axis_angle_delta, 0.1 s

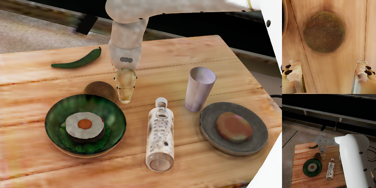R 640 32 32, 1 0 -100, 100 -1 1, 118. Camera -110 220 704, 71 -24 -67, -20 -97 13

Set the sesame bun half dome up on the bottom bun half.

position: -0.2 1.7 0.0; rotation: 0.00 0.03 1.00 14.1
